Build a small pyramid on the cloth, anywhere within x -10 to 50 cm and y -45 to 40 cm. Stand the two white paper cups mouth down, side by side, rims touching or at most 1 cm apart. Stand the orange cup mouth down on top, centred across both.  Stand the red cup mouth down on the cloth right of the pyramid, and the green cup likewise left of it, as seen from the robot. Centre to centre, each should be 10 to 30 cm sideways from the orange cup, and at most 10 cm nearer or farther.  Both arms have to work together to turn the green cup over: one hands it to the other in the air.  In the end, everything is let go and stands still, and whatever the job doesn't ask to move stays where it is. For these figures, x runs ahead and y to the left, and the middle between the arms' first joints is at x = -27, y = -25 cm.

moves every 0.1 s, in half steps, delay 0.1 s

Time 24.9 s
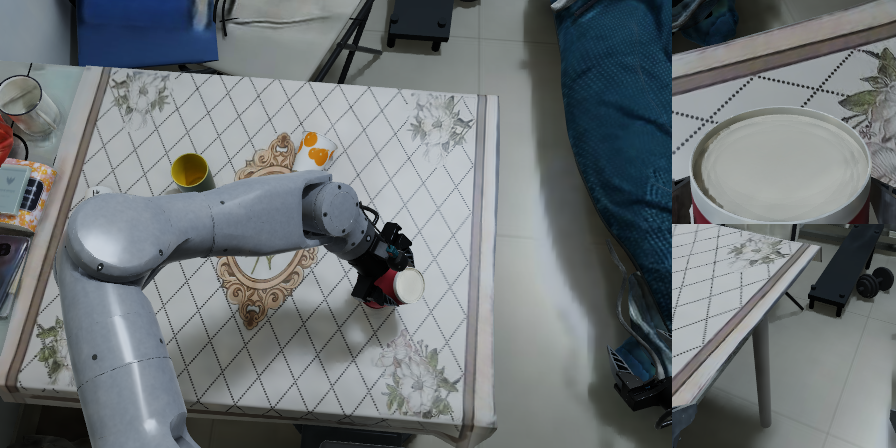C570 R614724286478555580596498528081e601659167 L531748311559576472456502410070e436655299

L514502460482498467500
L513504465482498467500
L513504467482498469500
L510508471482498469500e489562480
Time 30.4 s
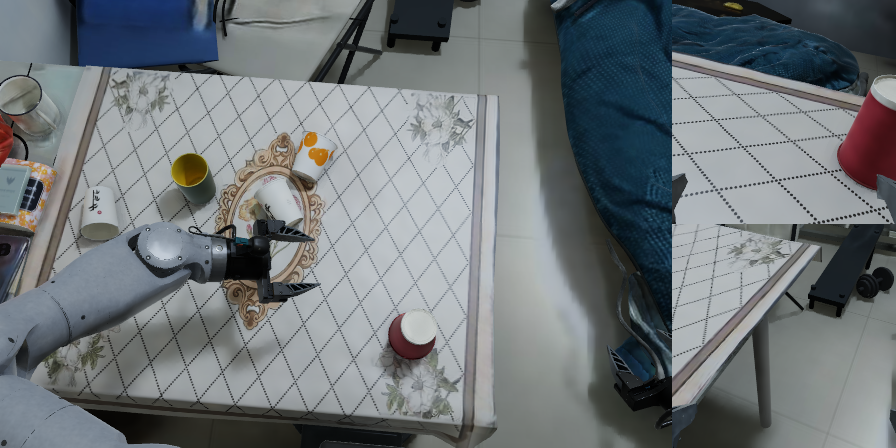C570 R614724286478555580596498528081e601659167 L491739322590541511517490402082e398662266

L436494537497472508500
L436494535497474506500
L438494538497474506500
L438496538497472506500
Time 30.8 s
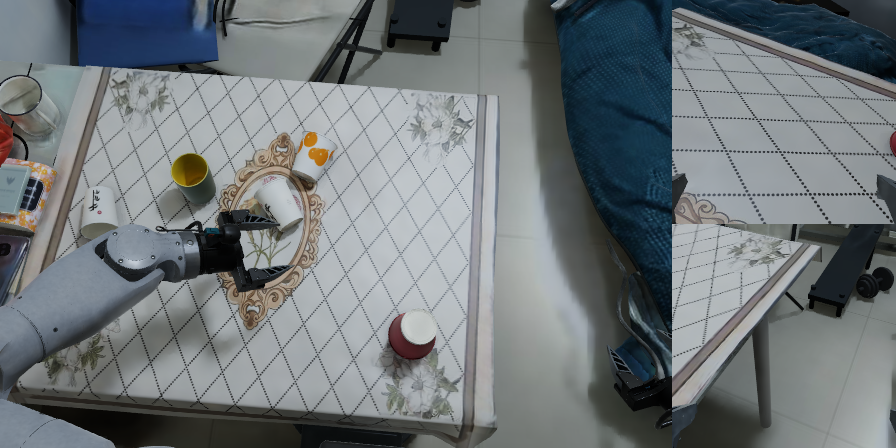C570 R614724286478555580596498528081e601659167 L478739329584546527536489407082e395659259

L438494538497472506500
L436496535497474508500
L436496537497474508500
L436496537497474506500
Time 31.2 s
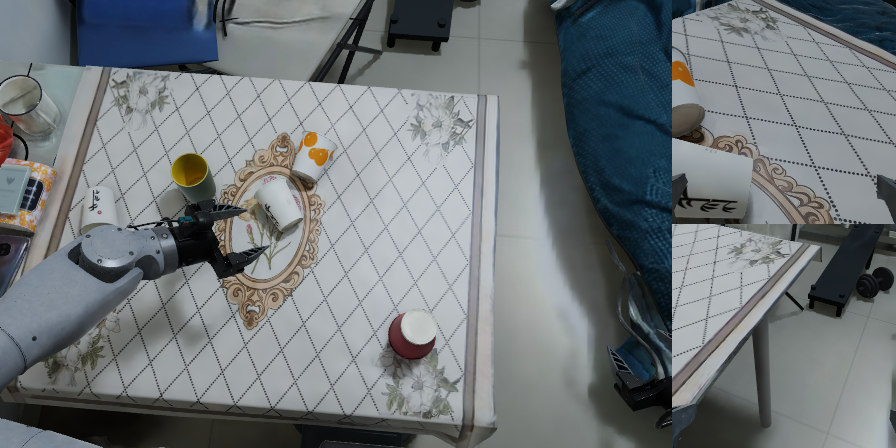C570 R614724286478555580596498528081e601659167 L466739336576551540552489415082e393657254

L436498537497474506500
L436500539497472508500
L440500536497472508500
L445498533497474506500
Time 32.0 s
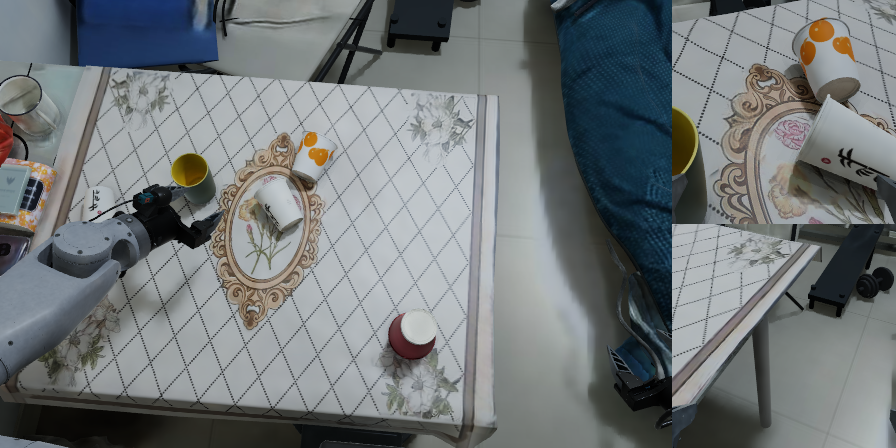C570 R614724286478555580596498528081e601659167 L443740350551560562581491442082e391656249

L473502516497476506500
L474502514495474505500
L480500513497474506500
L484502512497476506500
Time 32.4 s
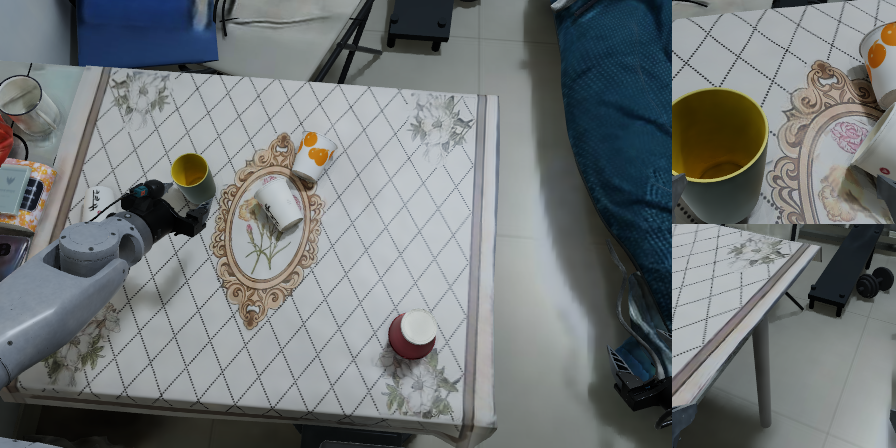C570 R614724286478555580596498528081e601659167 L435740354532564570593494463082e391655249

L495500507497488504500
L497500506497488504500
L491502509497480506500
L499500506499488504500
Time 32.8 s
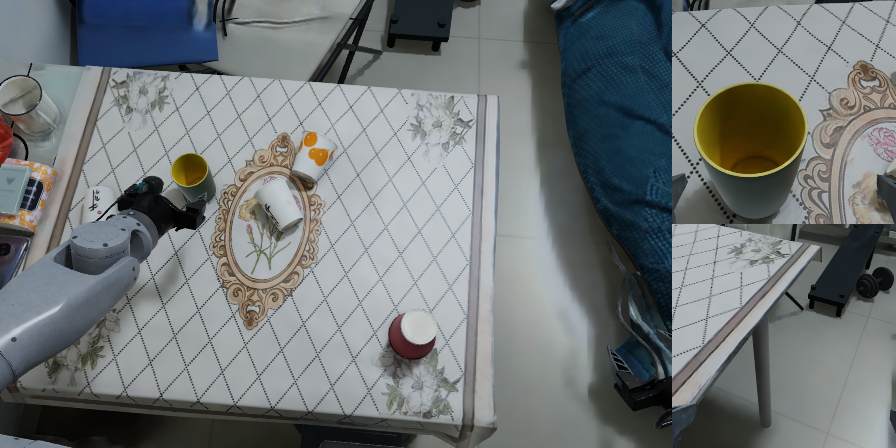C570 R614724286478555580596498528081e601659167 L432741356522566572596496474082e391655250

L499500506500488502500
L493504507497482504500
L499502504497488504500
L501504504498494502500
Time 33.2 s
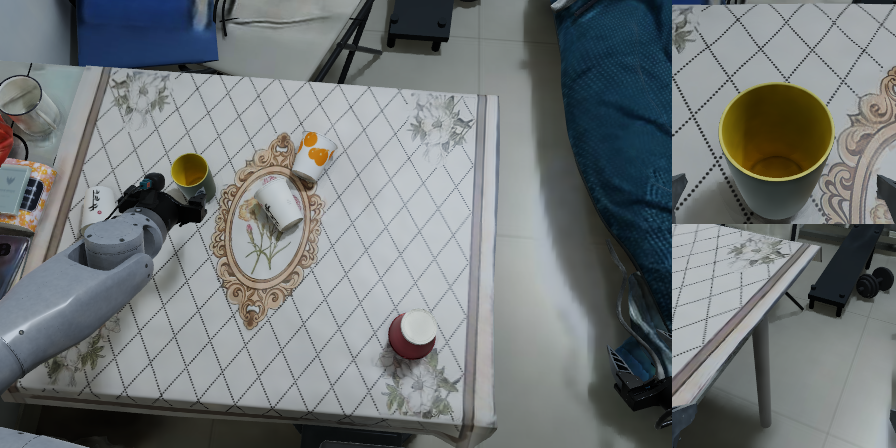C570 R614724286478555580596498528081e601659167 L431742358510568573599499487082e392656252

L497508504500494502500
L497506504
hold
hold
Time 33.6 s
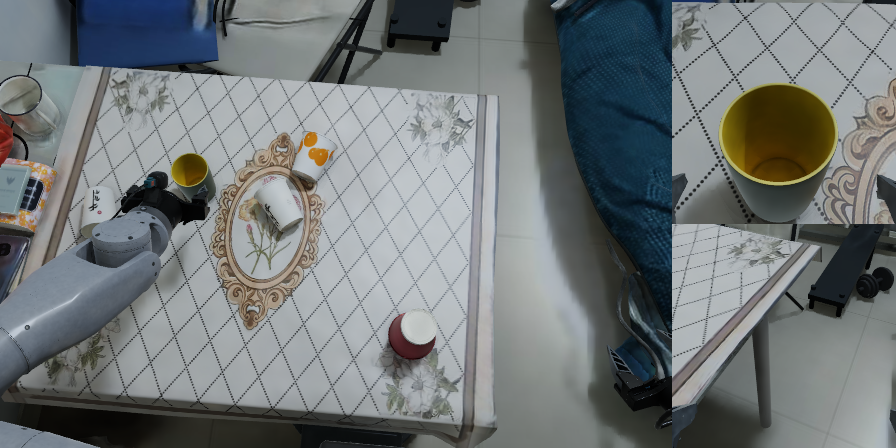C570 R614724286478555580596498528081e601659167 L431742359507568573600500490082e392657254

hold
L499514510
L501528522
L502530527
L503528525
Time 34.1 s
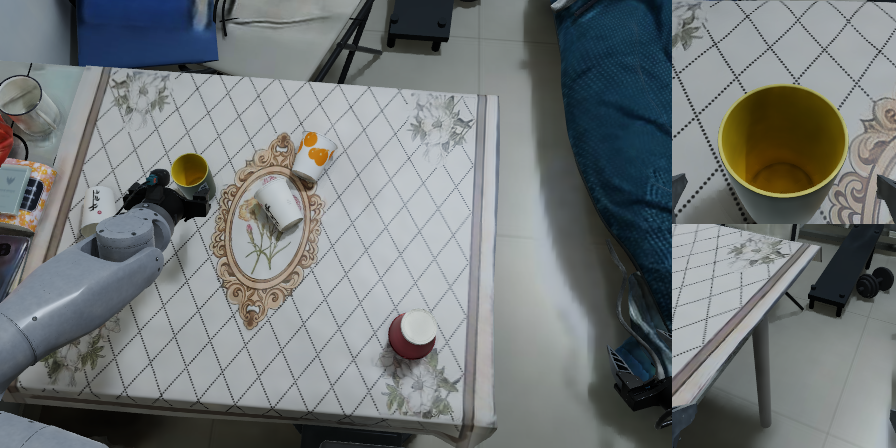C570 R614724286478555580596498528081e601659167 L431745361507568573600500491082e393657257

L503524523
L503524519
L504520517
L502518516
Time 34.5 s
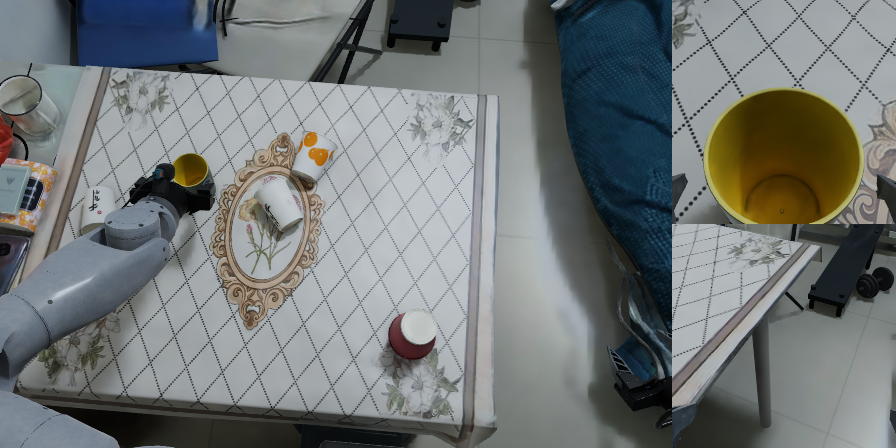C570 R614724286478555580596498528081e601659167 L431750366507568573600500491082e396660263

L503510510
L501508508
L503510508
L501508506
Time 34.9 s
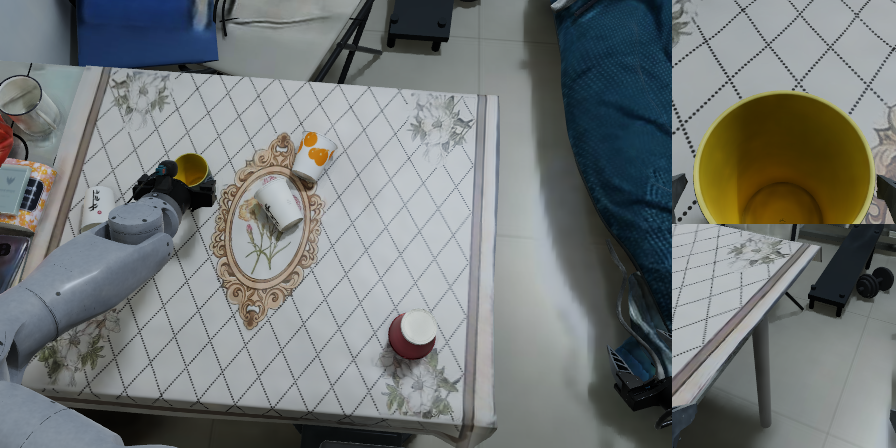C570 R614724286478555580596498528081e601659167 L431753369507568573600500491082e398661266

L501508506
L501508508
L503506505
L503506505
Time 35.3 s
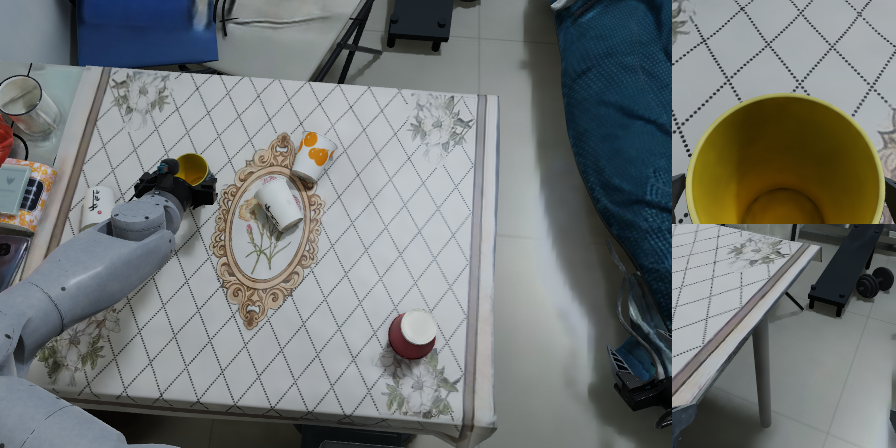C570 R614724286478555580596498528081e601659167 L431754370507568573600500491082e399662267

L501508508
L501506506
hold
hold
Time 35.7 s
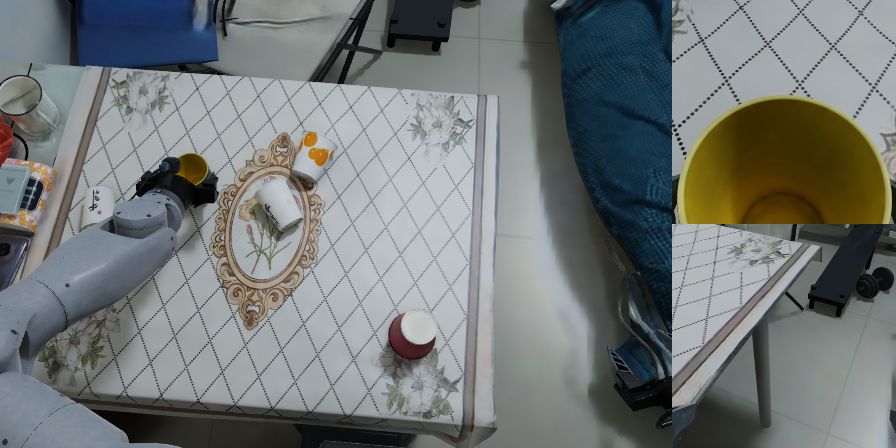C570 R614724286478555580596498528081e601659167 L431755371507568573600501491082e400662269

hold
L500500498500500500491
L500500498500500500491
L500500498498500500482
L500500500498500500482
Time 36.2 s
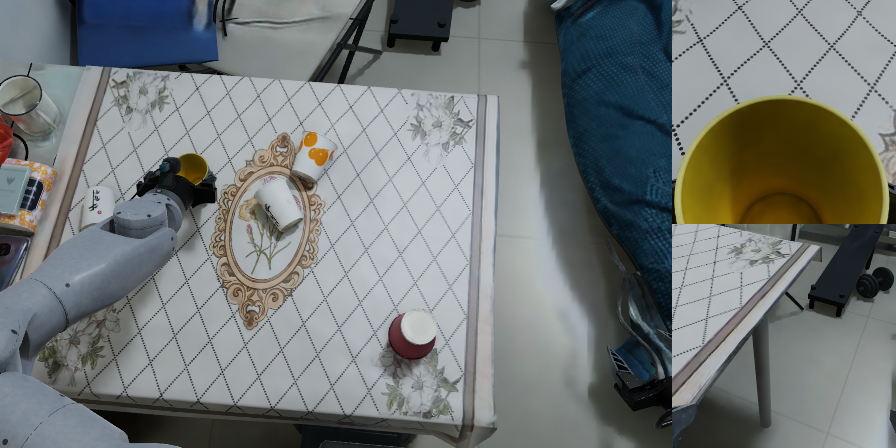C570 R614724286478555580596498528081e601659167 L432755371507568573600500490072e400662269

L500500500500500500482
L500500500500500500491
L500500500500500500491
L506476497500500498491
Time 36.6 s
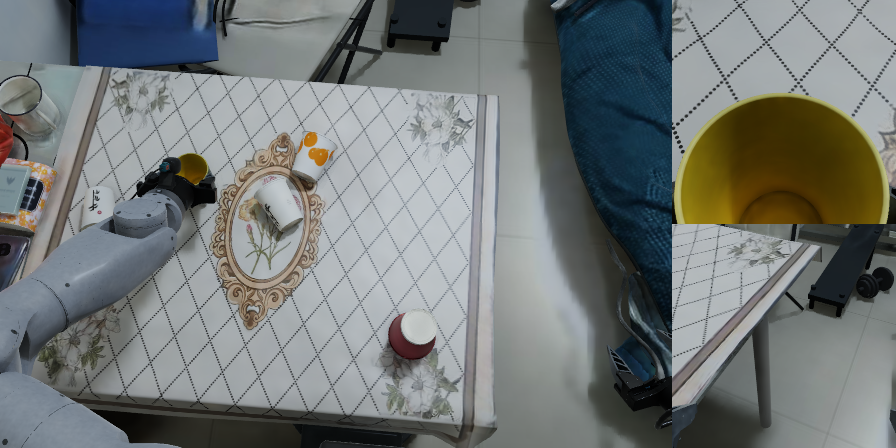C570 R614724286478555580596498528081e601659167 L432755371507568573600500490069e399662268

L513452494
L525440491500498486490
L536442487500498474490
L539448483499500467490
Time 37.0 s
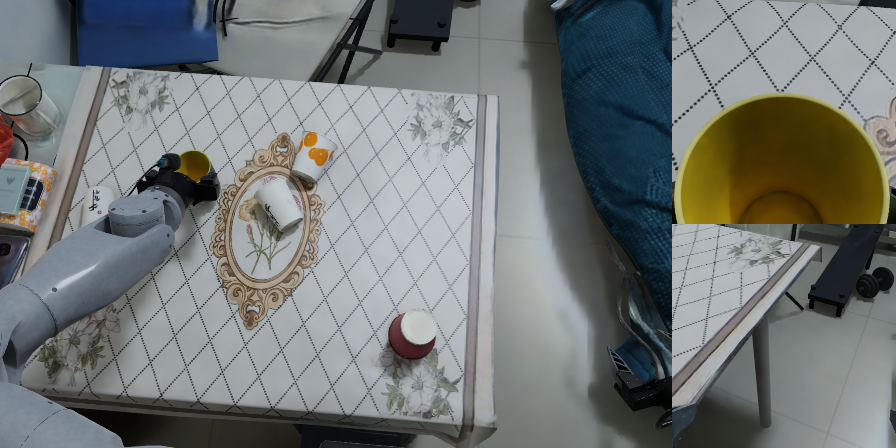C570 R614724286478555580596498528081e601659167 L435749369510569572599496491069e398660265

L541452480499500464490
L544454478499500464490
L545458478497500463490
L547460478497500463490
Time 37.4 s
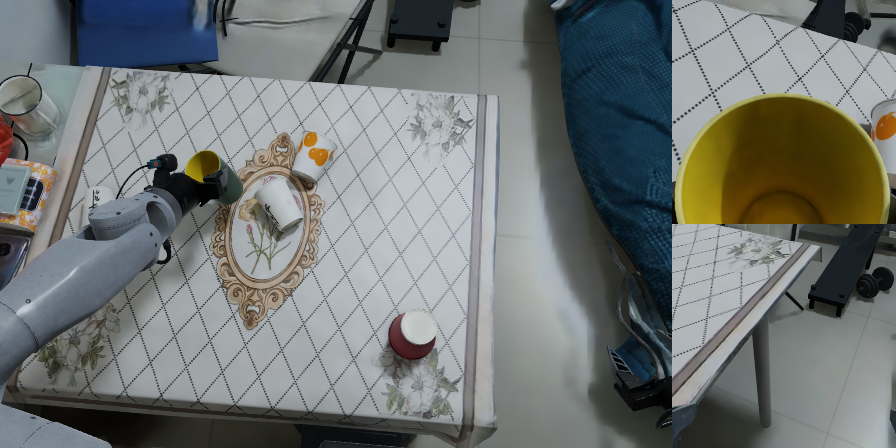C570 R614724286478555580596498528081e601659167 L445738364530565570594466491069e394657258

L548462476499500464490
L548466474497500463490
L546472474497500463490
L542474478497500463490
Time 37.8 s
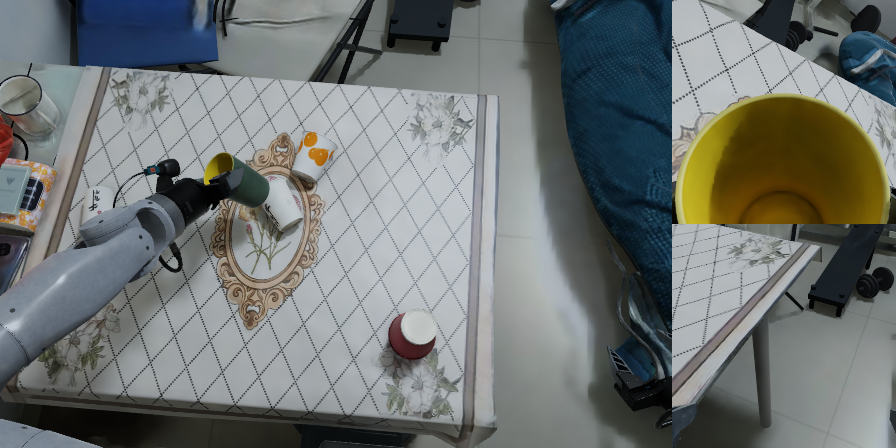C570 R614724286478555580596498528081e601659167 L456731359547555569581441492069e393657254

L537480479495500463490
L533482482497498463490
L529486482497498463490
L525492481495500463490
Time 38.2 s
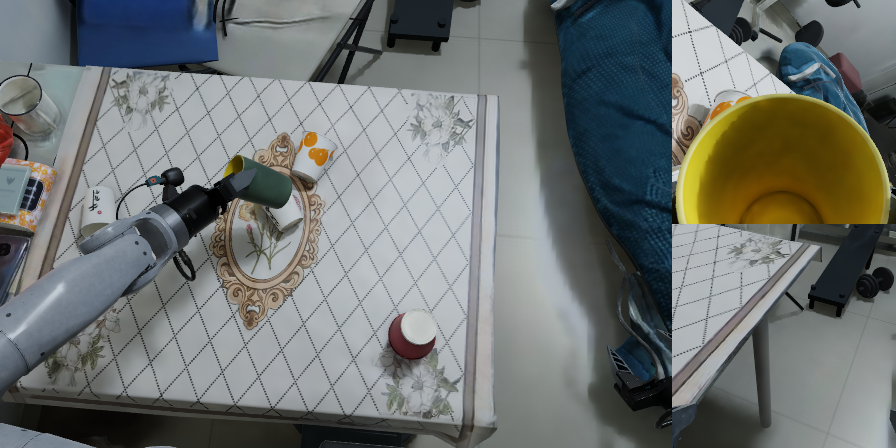C570 R614724286478555580596498528081e601659167 L464725355561541568561421494069e392657253

L522494487495500465490
L522496489495500465490
L522496489497500465490
L511502491497500479490
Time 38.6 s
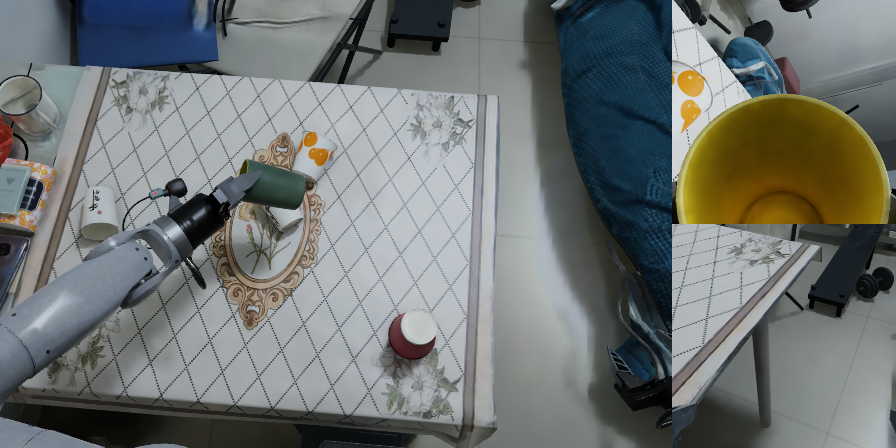C570 R614724286478555580596498528081e601659167 L469722352570524567536407496069e393659255

L509504491497500479490
L511494495498500471490
L511504493497502479490
L509502495497500481490e505522505
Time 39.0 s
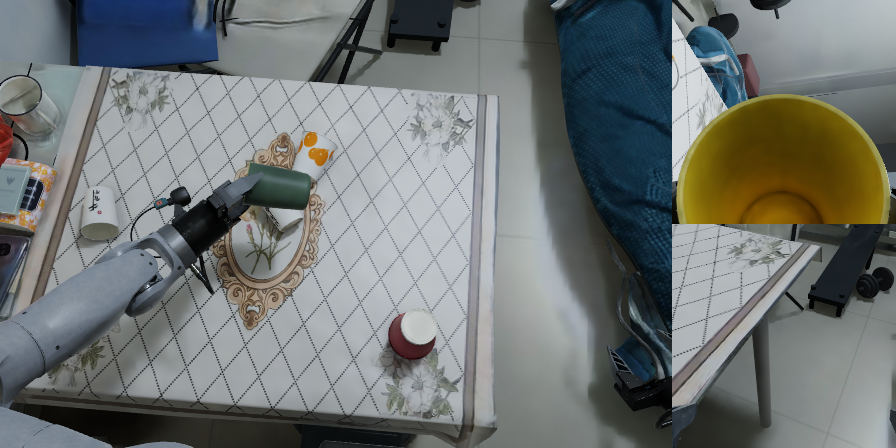C570 R614724286478555580596498528081e601659167 L471722351573513567519402498069e394662257

L511498495497500475490e507526505
L509500495497500479490
L509504495498500486490
L508500497500500488490
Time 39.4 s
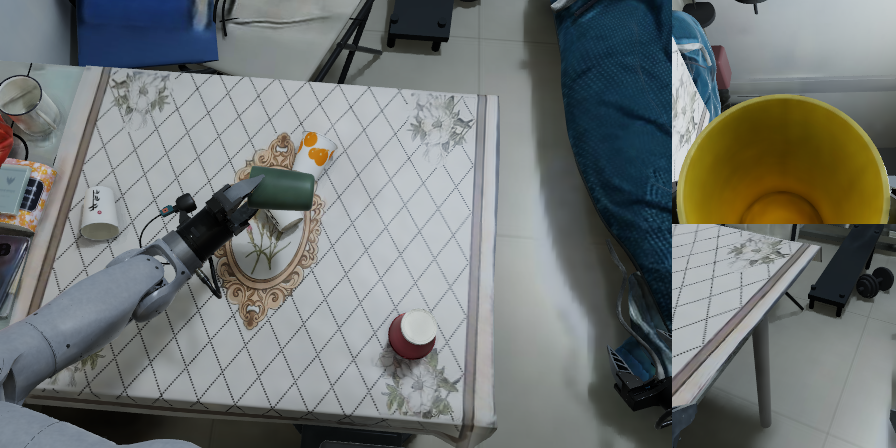C570 R614724286478555580596498528081e601659167 L473721350574503567505400499069e395666259

L506502497499500494490
hold
hold
hold
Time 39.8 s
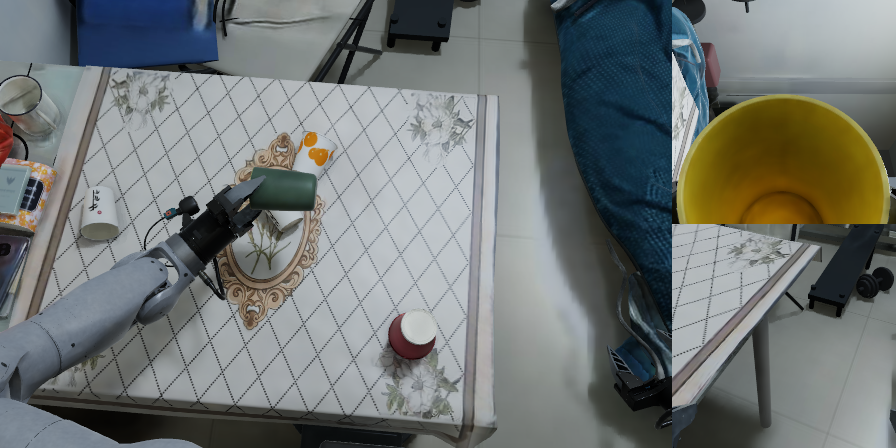C570 R614724286478555580596498528081e602659167 L474722349574501567501400500069e396667259

R500498502e504498503
R495494509502496500500e513492508
R489488523502492502500e525484520
R483484534501490504500e538476532
R473480545503488505500e546470543
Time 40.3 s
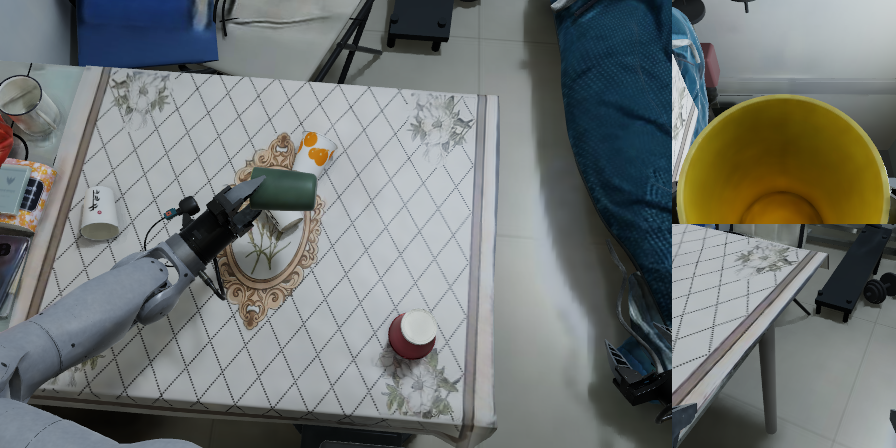C570 R613722289474554580595500531081e605657170 L474721349574500567501400500069e396667259

R460480553505484509500e553468554
R445480563504480513500e559468569
R431482571504480515500e561472583
R412484577503480521500e559478595
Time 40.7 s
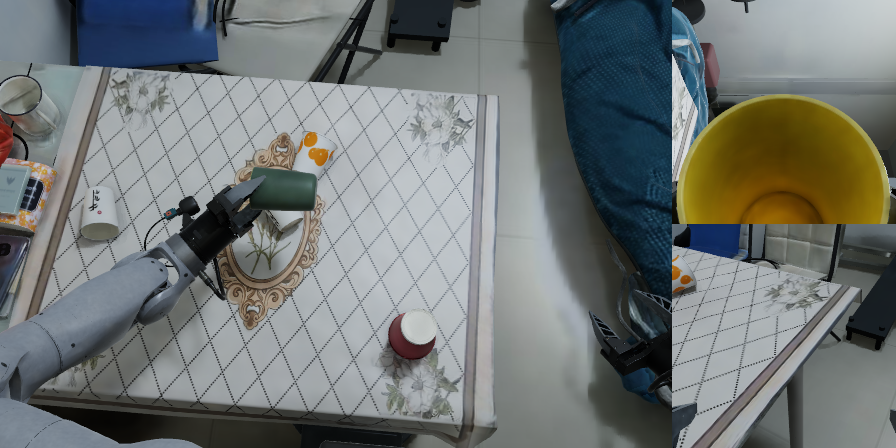C570 R604717301462547579591506541081e616651182 L474721349574500567501400500069e396667259

R394490576502478527500e555486609
R378494576502480531500e550500620
R364500574499482536500e539514627
R351504568498484542500e528532631
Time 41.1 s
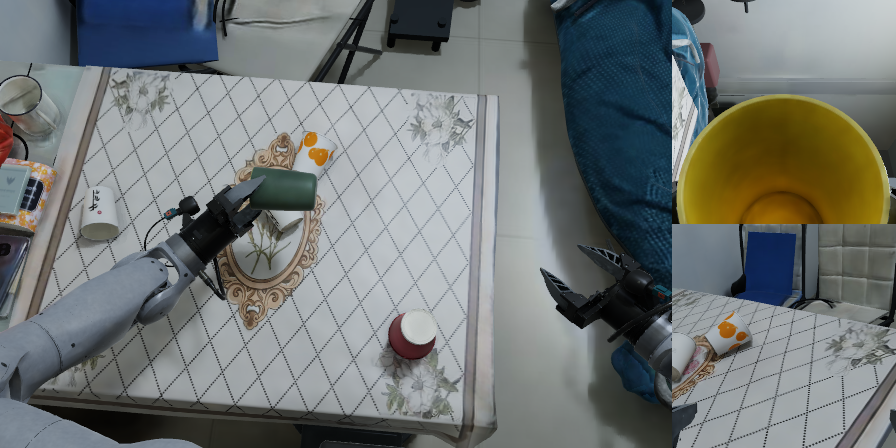C570 R586713315446537576584520550081e625649200 L474721349574500567501400500069e396667259

R342510561493488548500e516548631
R335512550489490551500e501564625
R336512544487494553500e486576617
R340514534482500556500e473586605
